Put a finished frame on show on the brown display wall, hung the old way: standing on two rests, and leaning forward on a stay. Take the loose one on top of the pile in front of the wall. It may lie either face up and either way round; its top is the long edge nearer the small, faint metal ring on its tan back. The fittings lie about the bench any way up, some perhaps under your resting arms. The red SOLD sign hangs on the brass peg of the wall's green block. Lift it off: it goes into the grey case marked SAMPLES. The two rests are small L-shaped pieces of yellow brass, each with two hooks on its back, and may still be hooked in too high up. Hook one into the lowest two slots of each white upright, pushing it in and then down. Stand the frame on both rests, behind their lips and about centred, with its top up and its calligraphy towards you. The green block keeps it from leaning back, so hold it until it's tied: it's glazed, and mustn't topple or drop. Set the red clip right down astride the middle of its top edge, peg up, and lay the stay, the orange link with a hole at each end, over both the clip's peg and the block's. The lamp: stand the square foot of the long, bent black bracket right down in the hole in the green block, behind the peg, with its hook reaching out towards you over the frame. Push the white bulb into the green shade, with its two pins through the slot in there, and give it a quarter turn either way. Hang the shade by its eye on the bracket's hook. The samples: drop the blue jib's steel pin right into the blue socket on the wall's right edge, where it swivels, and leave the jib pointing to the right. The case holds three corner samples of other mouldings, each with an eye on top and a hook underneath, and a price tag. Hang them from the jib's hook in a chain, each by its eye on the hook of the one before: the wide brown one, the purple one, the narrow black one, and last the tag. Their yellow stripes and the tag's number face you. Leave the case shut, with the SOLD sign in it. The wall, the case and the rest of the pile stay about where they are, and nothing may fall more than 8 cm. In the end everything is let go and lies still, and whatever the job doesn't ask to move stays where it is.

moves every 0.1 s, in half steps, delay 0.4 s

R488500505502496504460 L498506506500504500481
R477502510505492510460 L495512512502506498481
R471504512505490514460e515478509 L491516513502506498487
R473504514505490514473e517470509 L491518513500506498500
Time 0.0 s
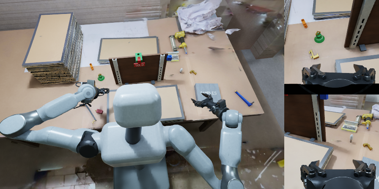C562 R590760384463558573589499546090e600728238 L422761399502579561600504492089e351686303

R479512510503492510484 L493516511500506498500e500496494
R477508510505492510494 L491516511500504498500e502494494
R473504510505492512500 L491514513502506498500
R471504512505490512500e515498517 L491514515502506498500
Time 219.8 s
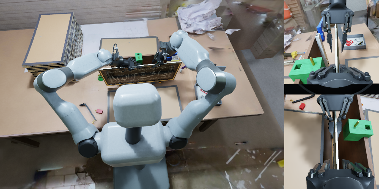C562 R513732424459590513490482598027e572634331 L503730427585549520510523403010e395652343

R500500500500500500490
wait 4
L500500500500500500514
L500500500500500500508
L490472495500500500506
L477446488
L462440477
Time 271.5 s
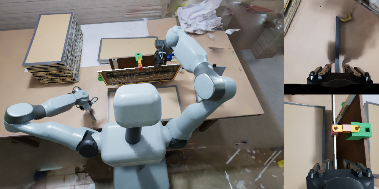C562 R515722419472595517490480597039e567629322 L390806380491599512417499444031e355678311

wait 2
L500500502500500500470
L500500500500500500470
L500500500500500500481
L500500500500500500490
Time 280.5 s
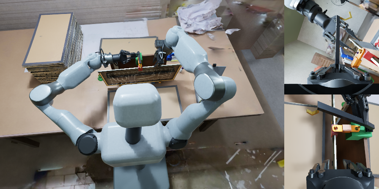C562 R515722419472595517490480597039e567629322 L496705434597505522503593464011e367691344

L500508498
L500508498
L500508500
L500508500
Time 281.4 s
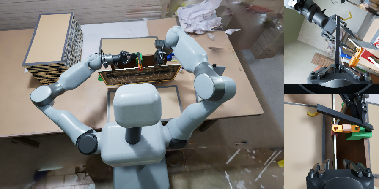C562 R515722419472595517490480597039e567629322 L496706434597505522504593464011e367694344

hold
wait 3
R510500493506504504500 L500500500500500500514
R510500493506504504500 L500500500500500500512
R508502493 L500500500500500498509
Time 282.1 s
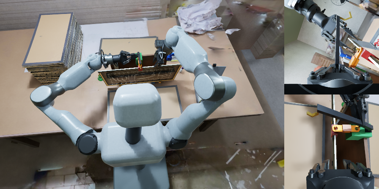C562 R515722419472595517490480597039e567629321 L496706434597505522503593464011e367694344

hold
hold
L500496500
hold
hold
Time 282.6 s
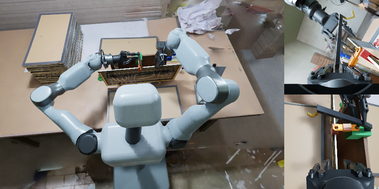C562 R516722419471594520492477597039e569629319 L496707434597505522503593463021e367694344

hold
hold
R506500496502502502500 L488496499500500500523
R506500496 L488498499500500500523
R502498496 L494498500500500500515
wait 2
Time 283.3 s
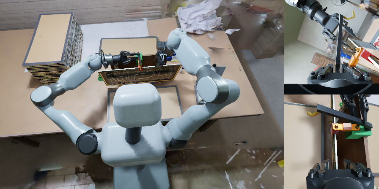C562 R517723419471593520492476597039e569629319 L496706434597505522504593464025e367694344

hold
hold
hold
hold
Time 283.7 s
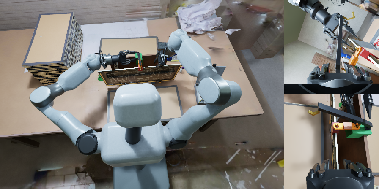C562 R517723418471593521493476597039e570629317 L495706434597505522504593464043e366695343

hold
R501500488502500496500 L490496497
R504500478503500490500 L479494494
R506498471503500488500 L471492494
R506496471503500488500 L473492494
R506496471503500488500 L475494494
R504496472503500488500e504498472 L475494494
R504496476503498490500e512502479 L479496494498498500500e487518485
R502500480504500498500 L478496498494498502500e487518487
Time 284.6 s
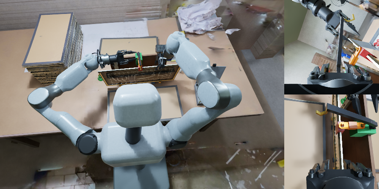C562 R518723414476595523492475596039e568628313 L491705433597505522504593464043e364695340

R511506483504504500500 L474494498492498503500
R515510485502506498500 L470492504492496501500
R517510485502506498500 L468494504490496501500
R517508485504506498500e521506480 L468496504490498503500
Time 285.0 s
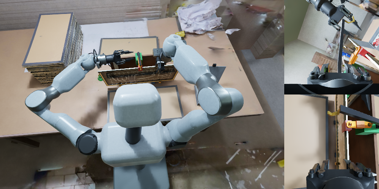C562 R520722409484595525490473596039e568627307 L486704432597506522503593463043e362696337

R517508485504506500500e525508480 L468494504490498503500
R505504490 L478496504494496500500
R512510497502504504500 L476498506494496502500e493512492
R520514502502508506500 L474500502490498503500e493512492
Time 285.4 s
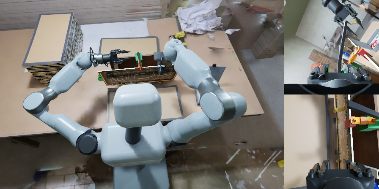C562 R523724406486595528494471596039e569627303 L481703432597509523502590456043e360696335

R522518500501510508500 L468492506488496501500
R520518502503510510500 L468496506488496501500
R522520502503510510500 L468494506490496503500
R520518500503510510500 L470496506490496503500
